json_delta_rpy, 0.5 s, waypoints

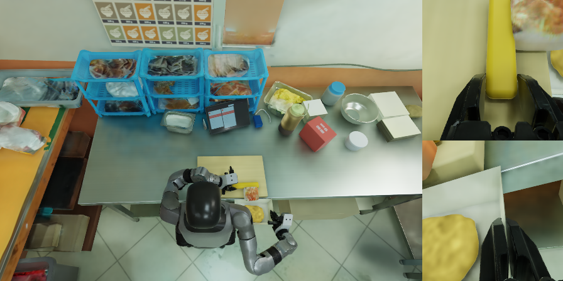R 52 -323 -4, 86 21 -47, 5 -95 -32, 2. L 164 -141 48, 6 -75 -66, -100 -6 -2, 27. Camera -166 -6 1124, 47 -1 -88, 2 -100 2

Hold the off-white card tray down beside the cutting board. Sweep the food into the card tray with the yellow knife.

{"right": {"position": {"x": 0.1, "y": 0.0, "z": 0.0}, "grip": 0.00}, "left": {"position": {"x": -19.9, "y": -0.9, "z": 0.0}, "rotation": {"roll": 0.0, "pitch": 1.0, "yaw": -0.8}, "grip": 0.00}}
